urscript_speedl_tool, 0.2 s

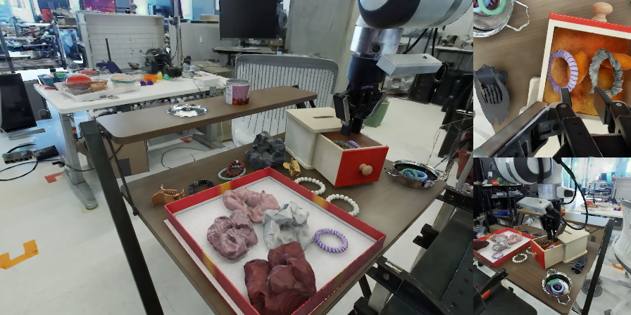R 277 224 597, 0 100 2, -89 1 -46, 30. Camera 336, 2 46 89, 100 -4 0

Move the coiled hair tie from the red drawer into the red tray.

speedl(in_tool([-0.001, -0.007, 0.001, -0.01, 0.02, 0.01]), a=5)
rq_move(191)
